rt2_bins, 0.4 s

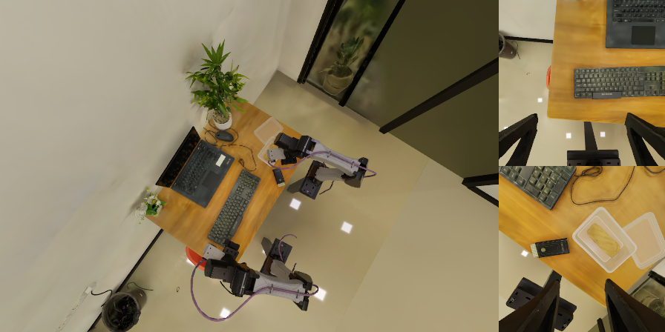R 222 -229 215, 22 8 -97, 59 -80 7, 45. L 274 290 311, 45 -1 -89, -1 -100 0, 90. Camera 259 74 1307, 8 -17 -98, -89 -46 1

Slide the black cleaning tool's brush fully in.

0 111 150 98 118 147 181 189 128 128 128 128 128 128 0
